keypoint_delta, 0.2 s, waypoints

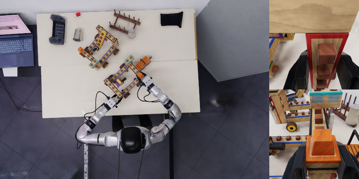R 33 1323 162, -66 26 71, 73 0 68, 31. L -98 1381 20, 71 28 65, 68 0 -74, 31. Camera 1505, 0 100 5, 100 0 0

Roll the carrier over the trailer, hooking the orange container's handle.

R512497511523500524477500481 L508498515481496523524496477
